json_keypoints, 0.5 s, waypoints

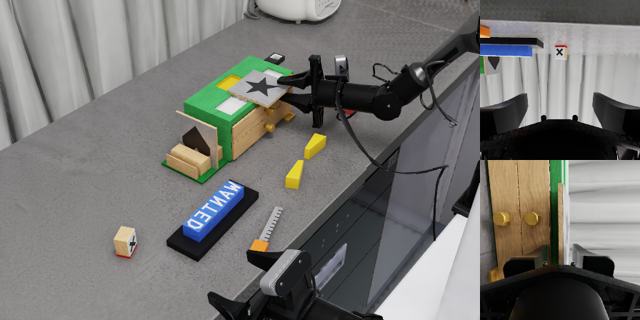R 432 -163 108, 96 26 -14, 14 0 99, 33. L 184 303 105, 99 2 -14, -2 100 -3, 89. Camera -188 752 806, 49 -60 -63, -78 -63 0
{"right": {"points": [317.2, -194.3, 124.7, 428.2, -163.4, 81.9, 435.7, -163.4, 134.4]}, "left": {"points": [64.7, 301.2, 121.4, 182.4, 357.5, 103.4, 184.7, 249.0, 106.7]}}

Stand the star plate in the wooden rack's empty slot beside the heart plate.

{"right": {"points": [316.8, -194.4, 126.9, 428.3, -163.4, 85.9, 435.2, -163.5, 137.0]}, "left": {"points": [64.7, 301.2, 121.5, 182.4, 357.5, 103.5, 184.7, 249.0, 106.9]}}
